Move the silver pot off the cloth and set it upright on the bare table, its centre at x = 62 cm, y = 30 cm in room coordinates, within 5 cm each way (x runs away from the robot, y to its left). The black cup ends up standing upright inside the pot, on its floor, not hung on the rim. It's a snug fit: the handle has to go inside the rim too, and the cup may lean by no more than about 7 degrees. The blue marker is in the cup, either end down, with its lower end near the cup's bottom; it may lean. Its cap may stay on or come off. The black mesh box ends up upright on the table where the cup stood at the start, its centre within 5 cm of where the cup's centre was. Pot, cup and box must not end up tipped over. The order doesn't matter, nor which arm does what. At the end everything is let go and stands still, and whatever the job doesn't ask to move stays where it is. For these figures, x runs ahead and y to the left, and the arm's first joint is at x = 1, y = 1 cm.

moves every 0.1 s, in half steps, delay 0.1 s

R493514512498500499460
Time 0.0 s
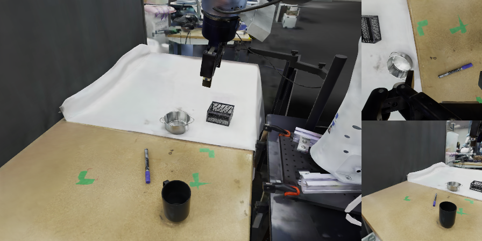C536 R520563383497598521464519408087e635461357

R486530522496498498460
R472560549494498499460
R457586573491496500466
R445614596487494499476
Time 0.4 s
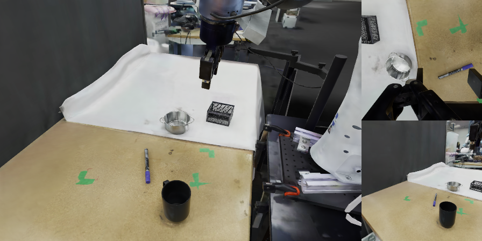C536 R518567385498598519464517408059e630460359

R437632610486492496485
R430640615486490496495
R423642617487490494500
R418640617486490496500
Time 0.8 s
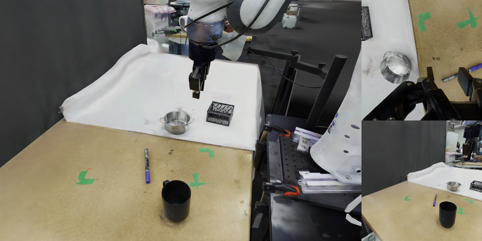C536 R512585399498599512466510407039e613460367

R415640618486490496500
R414642615486492498500
R414644611486492498500
R418644602487494499500
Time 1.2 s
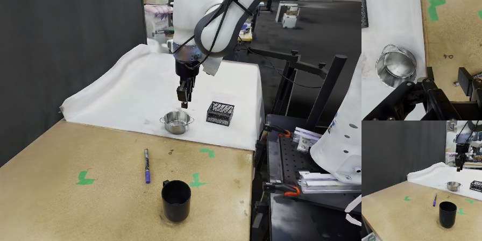C536 R504604415500600506470505405039e590466379

R422644593489494500500
R435626574493496501500
R444606558495496502500
R457574538
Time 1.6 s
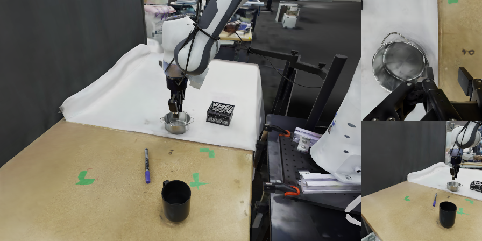C536 R496624427502600501472502404039e573478391

R466546527
R475522517
R481506513
R484498511
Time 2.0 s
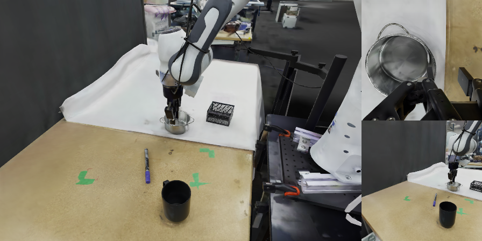C536 R493633430502600500472501404039e566485395

R487496510
R490496509
R492498508
R496500505
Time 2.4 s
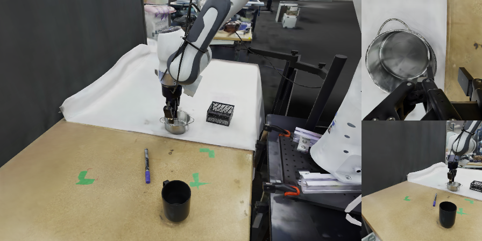C536 R492632431501600500473500404039e566485396

hold
hold
hold
hold
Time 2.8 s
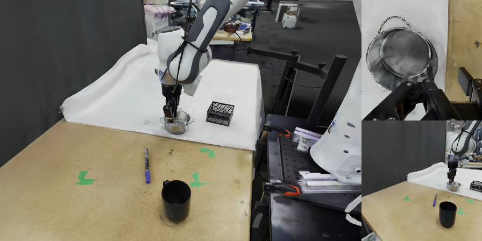C536 R491632432501600500473500404039e566485396

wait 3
R500516504
R500534509
R500560511
R500580511
R499580508
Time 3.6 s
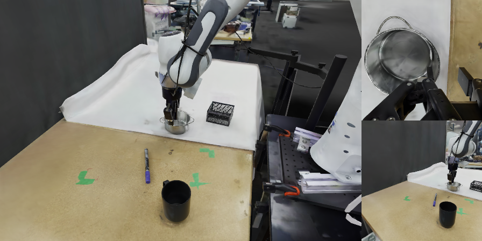C536 R491637432500600500473500404039e564488397

R498570505
R496548505
R495530507
R495514507
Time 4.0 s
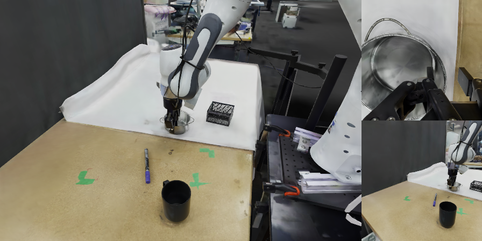C536 R492647432501600499472500404039e560494400

R496504505
R498500504
hold
R501500503500500500460
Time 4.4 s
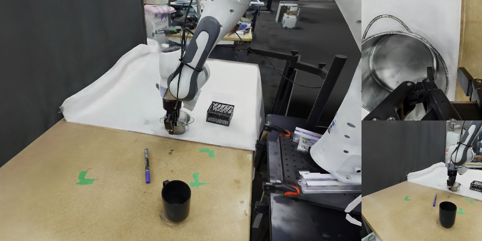C536 R491648433500600499472500404039e559496400

R502500501500500500460
R502500501500500500464
R500500500500500500473
R500500500500500500483
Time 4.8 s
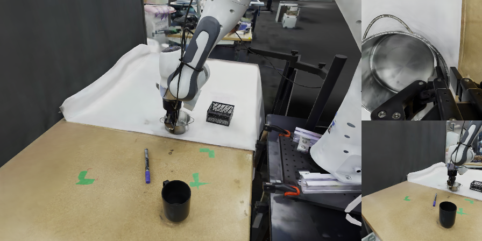C536 R491648433500600499472500404012e559496400

R501502498500500500492
R507488494501500498493
R507472494501500498493
R507458494501500498493
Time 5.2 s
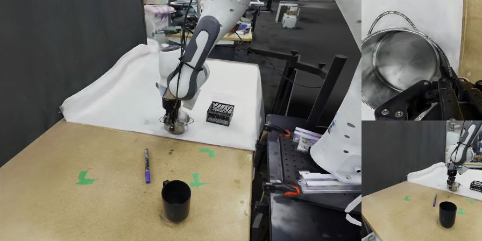C536 R490647434499600500472500404006e559496400

R510446493
R512450492
R518460488
R521470487
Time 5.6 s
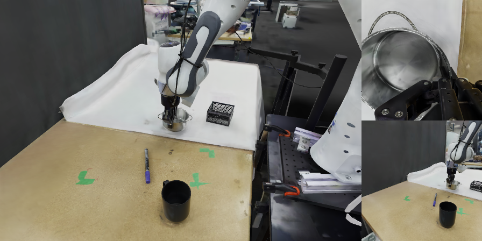C536 R489644435498600501472500404006e560494400

R522478485
R522482485498500495493
R521482487
R516482488
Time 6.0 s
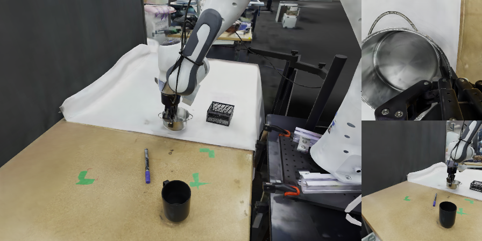C536 R490643434499600501472500404006e561493399

R510484491
R505490493
R502496496
R500502500
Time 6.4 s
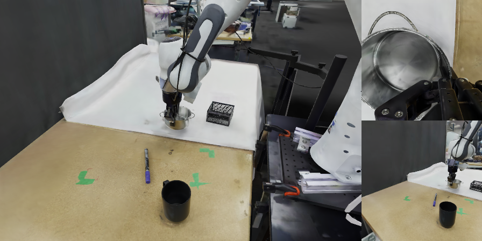C536 R491640433500600500473500404006e563490398

R499506502
R497506503
R497506503
R496506505
R497506503
R497506503
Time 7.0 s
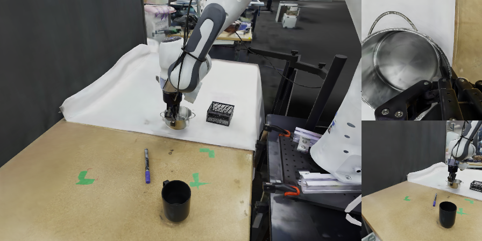C536 R492640433501600500473500404006e563490398

R495506502
R495506502
R495504502
R494504504
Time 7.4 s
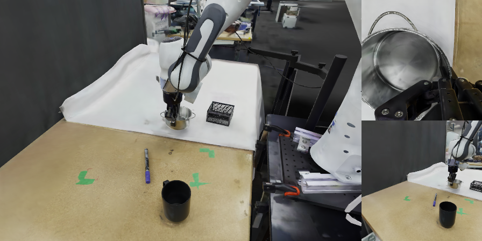C536 R492640433501600500472500404006e563490398

R492502503
R492502503
R495500502
hold
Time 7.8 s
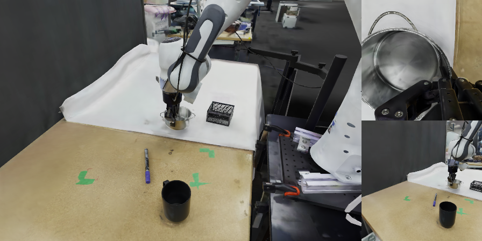C536 R491640433501600500472500404006e563491398

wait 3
R496488485
R489478471
R475462437
R466446409
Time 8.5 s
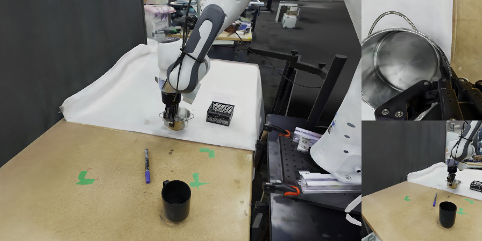C536 R490640431500600500472500404006e562490397

R455448373
R454454346
R457468335
R459478334
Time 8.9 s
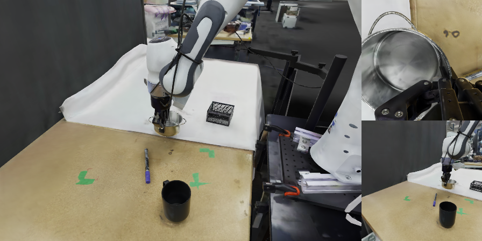C536 R480635414498600500472499404006e561489390

R460486338501500494493
R455488345501500494493
R449488349
R444494349
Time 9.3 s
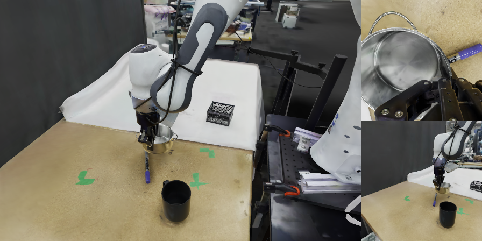C536 R472633388498600499473498404006e558489380

R441500350
R440504349
R438506348
R436508347
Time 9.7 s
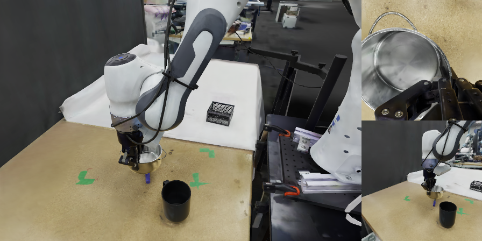C536 R463632364498600499473498404006e554492370

R434508347
R432508346
R437534361
R441558376
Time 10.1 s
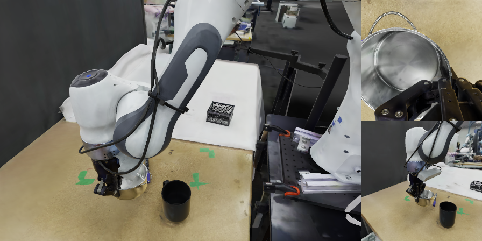C536 R454632340499600498473498404006e550499361

R458580416
R473592453
R483576484
R487556499
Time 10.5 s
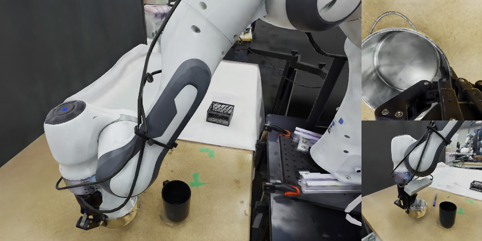C536 R449642326499600498473498404006e545510354

R489534500
R492522499
R497512497
R501510498
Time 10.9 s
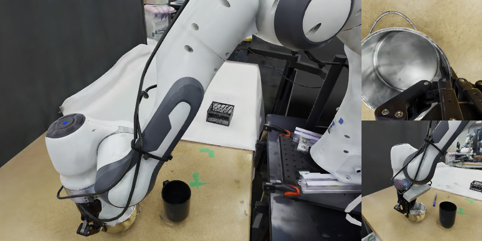C536 R448647327500600498472498404006e543516354

R503510497
R503510497
R503510497503498497533
R505510498503498497533
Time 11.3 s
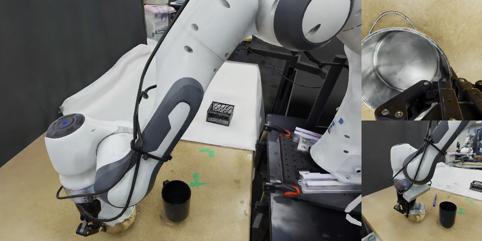C536 R447647326500600498472498404007e543516354

R505508498503498497532
R505504498503498499522
R503496499503500499513
R502492501
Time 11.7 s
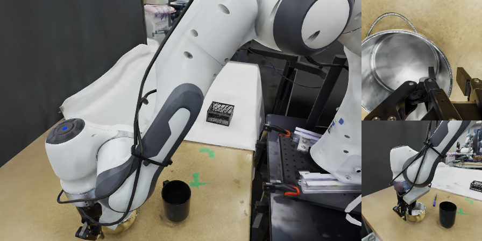C536 R448649326500600500473500404037e542518353

R502492501
R502494501
R504496502
R504496500
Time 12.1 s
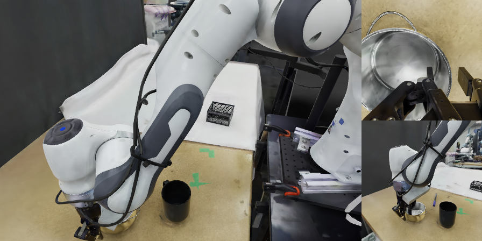C536 R447649326500600500473500404039e543518352

R504496500
R504496500
R504496500
R504496500
R504496500
R504496500
R504498500
R504500500
R504500500
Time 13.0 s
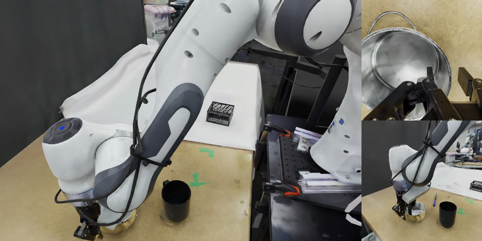C536 R447648326500600500472500404039e543517352

hold
hold
hold
hold
